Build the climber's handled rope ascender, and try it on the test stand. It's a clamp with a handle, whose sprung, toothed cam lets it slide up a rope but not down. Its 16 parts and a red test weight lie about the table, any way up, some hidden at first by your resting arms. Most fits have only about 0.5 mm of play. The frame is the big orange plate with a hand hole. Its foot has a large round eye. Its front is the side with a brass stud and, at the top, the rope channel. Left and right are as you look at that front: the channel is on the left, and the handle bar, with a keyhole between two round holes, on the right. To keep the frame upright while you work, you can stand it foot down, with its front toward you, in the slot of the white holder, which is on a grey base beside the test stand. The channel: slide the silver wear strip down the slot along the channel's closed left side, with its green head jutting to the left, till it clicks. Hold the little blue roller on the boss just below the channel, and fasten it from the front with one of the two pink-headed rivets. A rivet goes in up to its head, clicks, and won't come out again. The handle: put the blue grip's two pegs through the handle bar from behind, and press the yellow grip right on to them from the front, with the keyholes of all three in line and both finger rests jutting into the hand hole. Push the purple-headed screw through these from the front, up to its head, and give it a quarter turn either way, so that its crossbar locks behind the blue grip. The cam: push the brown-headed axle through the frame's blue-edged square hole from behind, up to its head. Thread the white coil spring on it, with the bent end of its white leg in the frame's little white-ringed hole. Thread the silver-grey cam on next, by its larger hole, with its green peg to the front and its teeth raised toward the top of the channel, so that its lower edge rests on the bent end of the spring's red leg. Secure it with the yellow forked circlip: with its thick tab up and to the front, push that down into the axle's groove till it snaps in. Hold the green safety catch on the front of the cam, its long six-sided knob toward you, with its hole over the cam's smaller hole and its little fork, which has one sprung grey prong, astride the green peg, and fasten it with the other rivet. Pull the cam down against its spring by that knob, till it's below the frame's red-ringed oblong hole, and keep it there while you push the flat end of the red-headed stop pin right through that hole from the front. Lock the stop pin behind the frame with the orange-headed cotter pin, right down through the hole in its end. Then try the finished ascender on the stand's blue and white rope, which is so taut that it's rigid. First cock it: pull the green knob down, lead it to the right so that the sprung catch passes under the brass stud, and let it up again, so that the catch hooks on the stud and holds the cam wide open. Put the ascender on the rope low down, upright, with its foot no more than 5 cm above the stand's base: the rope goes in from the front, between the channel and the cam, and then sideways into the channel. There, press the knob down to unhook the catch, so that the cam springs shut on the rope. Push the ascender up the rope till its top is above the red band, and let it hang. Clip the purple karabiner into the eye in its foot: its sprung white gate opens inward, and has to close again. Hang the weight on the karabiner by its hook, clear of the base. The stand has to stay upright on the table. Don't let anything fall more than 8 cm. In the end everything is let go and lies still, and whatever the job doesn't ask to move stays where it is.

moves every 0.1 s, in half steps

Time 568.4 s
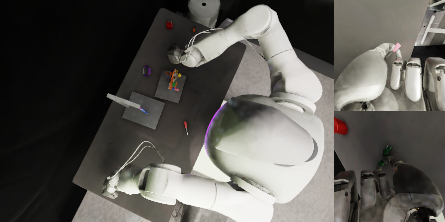C584 R517766372504577564600500493011e593666356 L434758179518586452408497461010e500651213

R500500500500500500492
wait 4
R500470500
R500440500
R499430504
R500430502
R502460502
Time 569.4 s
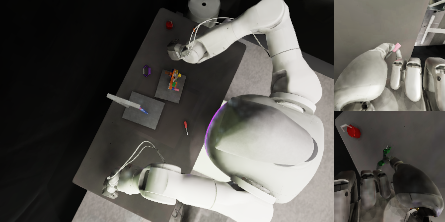C584 R517752371504577563600500493011e599659358 L434758179518586452408497461010e500651213

R502490502
hold
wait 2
R508498497498502500492e508498501
R533492482490506499492e527488506
R560484461480512499492e551478509
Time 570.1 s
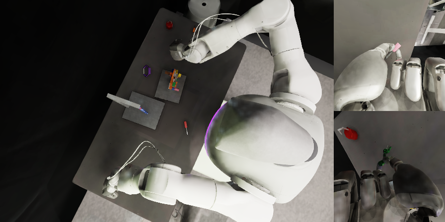C584 R522750368507581559599499490011e604657359 L434758179518586452408497461010e500651213

R581478438470516498492e573474510
R590474411462516497492e586478505
R589470391460516499492e591488500
R581466378460514501492e589498496
R566466382462510501492e578506492
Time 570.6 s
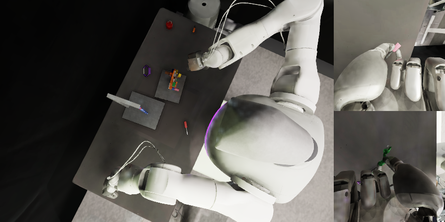C584 R544744343514595529597492479011e624653360 L434758179518586452408497461010e500651213

R547470401467506502492e560510492
R528478437480502501492e535508495
R509490477494500501492e512504498
R501498496
hold
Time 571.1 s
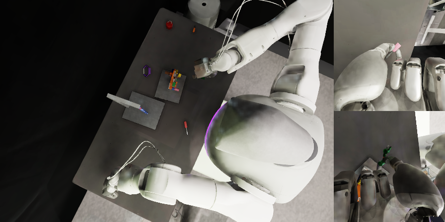C584 R551740329514598513597489478011e632655358 L434758179518586452408497461010e500651213

hold
hold
R500502498498502498492e498500500
R501504492494502497492e494500501
R500506484490502497492e492500503
R497508475486504496492e486502502
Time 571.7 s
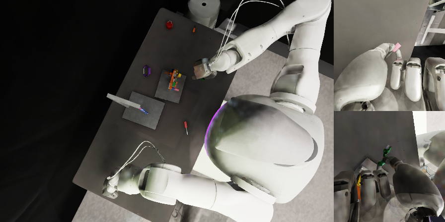C584 R551741327516598509596487477011e631655359 L434758179518586452408497461010e500651213

R497512465480506495492e479502503
R496512457477508493492e475504505
R495512449473510490492e471510504
R492512440469512490492e469514504
R489512430465514491492e465518503
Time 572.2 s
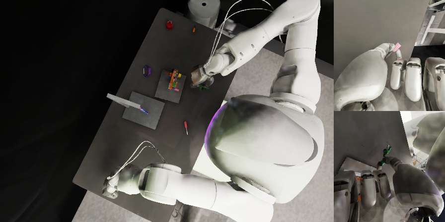C584 R549744312523595480592472473011e623658360 L434758179518586452408497461010e500651213

R488508422463516489492e465524503
R483504417459518487492e464532501
R480500411455522486492e462538499
R478496404451524486492e464544497
R472490406450526483492e467550494
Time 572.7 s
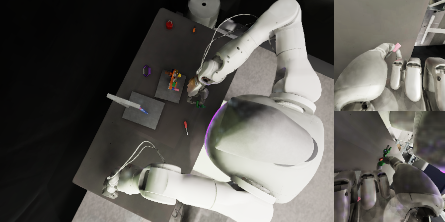C584 R544745288525575439581449471011e614668360 L434758179518586452408497461010e500651213

R468484405448530479492e469556490
R466478409449532477492e474562486
R463476416447534475492e482568484
R457474426445538473492e489570478
R454474437445540471492e495570475
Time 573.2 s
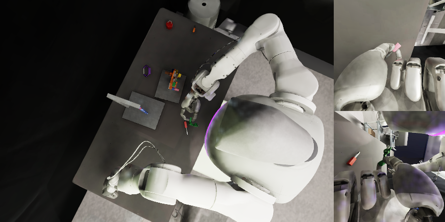C584 R534738265510529405557420482011e609685355 L434758179518586452408497461010e500651213

R454476450446540467492e502572470
R452478463446540465492e508570467
R453484476448540463492e513566463
R455492488448538463492e519564462
R460502501451536461492e524558459
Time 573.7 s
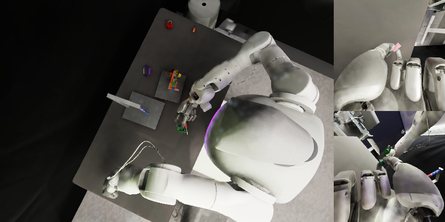C584 R522733257478485403527404508011e611701347 L434758179518586452408497461010e500651213

R462508509455536462492e528552459
R470516514458534464492e530546460
R475522519460530464492e529540462
R481524522464526467492e529532465
R487526522469524472492e529528467
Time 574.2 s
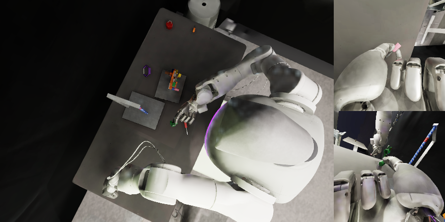C584 R514737262440464428500410544011e620713336 L434758179518586452408497461010e500651213

R491526519475520477492e524522473
R496522516478516481492e519516478
R498516512486512486492e514510484
R499510508493506493492e507506491
R497504504e503502496
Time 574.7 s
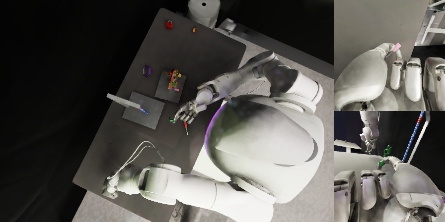C584 R513741265428464440495418556011e624717332 L434758179518586452408497461010e500651213

hold
hold
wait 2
R496504501
R494508503
R494508501
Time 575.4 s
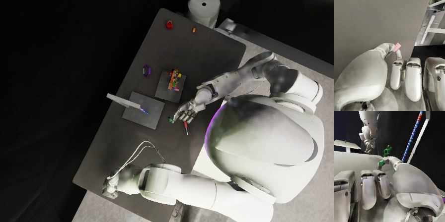C584 R512742266428464441495418557011e623717331 L434758179518586452408497461010e500651213

R494506501
R494506501
R496506501e489494511
R496506501e488492513
R496506503
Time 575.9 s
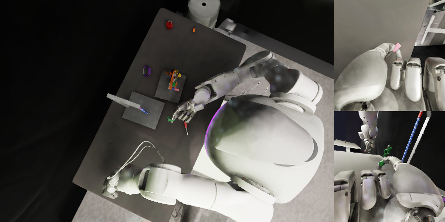C584 R510744266428464440495418557011e621717332 L434758179518586452408497461010e500651213

R496504501
R496504501
R496506501
R496506501498500498492
R496504501
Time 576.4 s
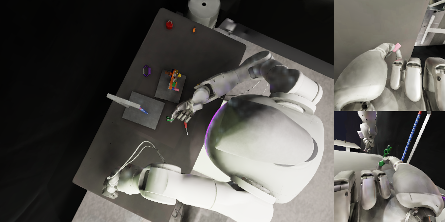C584 R509745267428464441494418557011e620717332 L434758179518586452408497461010e500651213

R496504501e489494509
R496506501e487492510
R496506503
R498502502
hold
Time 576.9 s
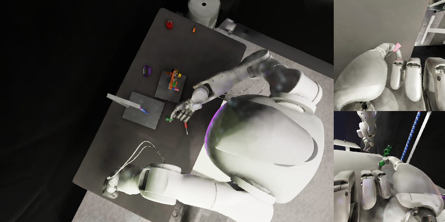C584 R508746267428464441494418557011e618716333 L434758179518586452408497461010e500651213

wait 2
L506500501504496501492e501494496
L520498505514482504492e500480488
L539494511523466507492e501462478
L560492520533452506492e504446466
L576488536540440505492e508436457
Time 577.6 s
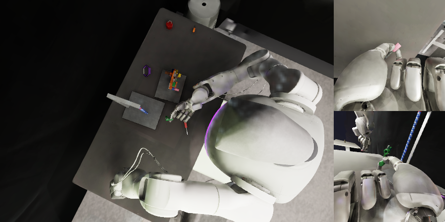C584 R508746267428464441494418557011e618716333 L445757183525594478424505435010e501641207

L589484556542434504492e513430449
L601478576543434498492e519430444
L609470589541436491492e524434441
L612460596538440487492e528440441
L607456593532450484492e529450447
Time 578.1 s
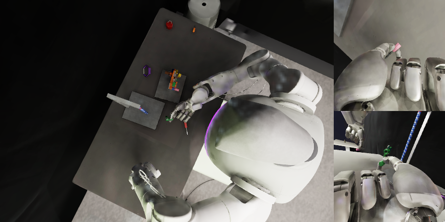C584 R508746267428464441494418557011e618716333 L474749204529591530474538411010e506625192

L594456581524462483492e526462453
L573462560518472486492e521472464
L542476536511484491492e513484479
L514492514504496497492e505496493
hold
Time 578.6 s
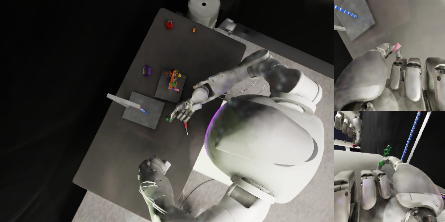C584 R508746267428464441494418557011e618716333 L487743215530584546494550413010e510619186

hold
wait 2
L507496527506500501492e499498504
L530486595522504503492e500496512
L561470663540506503492e501496520
L588452691548506502492e503494527
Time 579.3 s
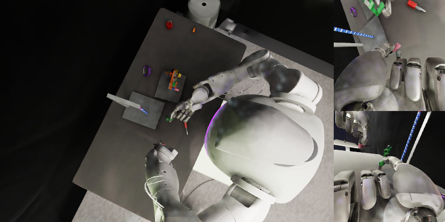C584 R508746267428464441494418557011e618716333 L494739235530575559491564424010e510618188

L600442673544506500492e503494527
L595444634534506499492e503494523
L562462577520504499492e502496514
L523486525506502499492e501498506
L504500503
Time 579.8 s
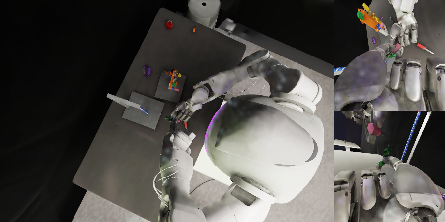C584 R508746267428464441494418557011e618716333 L513728264533557575489582443010e511617193

hold
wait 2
L501502504
L503504506
L503506508
L503506508500498502492
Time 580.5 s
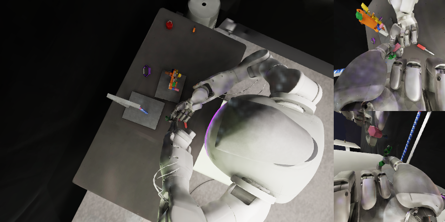C584 R508746267428464441494418557010e618716333 L514729265533557575489581443009e510618194

L503504506
L503504504
L501504504
L501504506
L501504506
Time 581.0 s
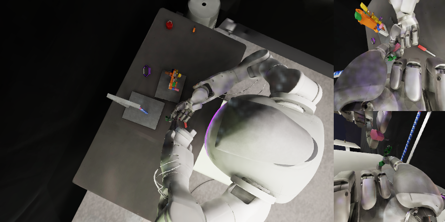C584 R508746267428464441494418557010e618716333 L514730267532557575489581443009e510619196

L501504504
L503504504
L503504506
L501504506
L501504506
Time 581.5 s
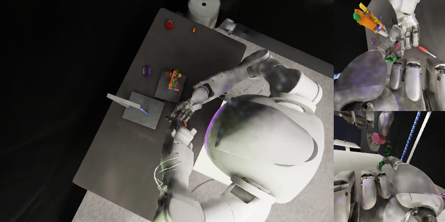C584 R508746267428464441494418557010e618716333 L515731268532557575489581443009e509620197

L501504504
hold
hold
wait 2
R494492503500502502492
R487482504499504504492
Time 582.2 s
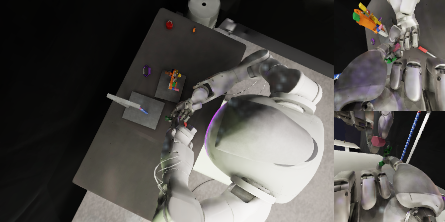C584 R507745267428463442495418557010e618716333 L515732269532557575489581443009e509621198

R487478504499504504492
R489478505499504504492
R495482505
R503484504
R504492503
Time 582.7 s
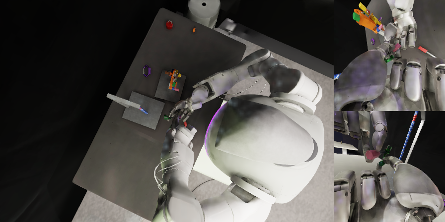C584 R506740268428461443499418558010e618716334 L515732269532557575489581443009e509621198

hold
hold
hold
R504502503503502496492
R505502505505504495492
R503502504
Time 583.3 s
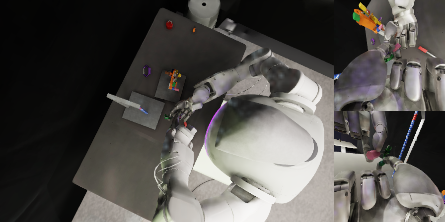C584 R507740269426464444498417556010e619715334 L515732269532557575489581443009e509621198

R504500501
R506500501
R508502501
R504500501
R504500501
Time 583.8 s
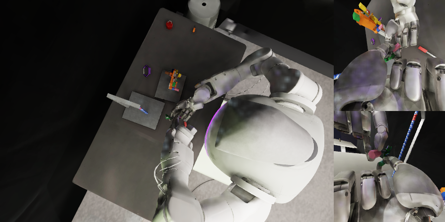C584 R508740269426464444497417556010e620715335 L515732269532557575489581443009e509621198

R506500501
R506500499
R506502499
R508502501
R508502501
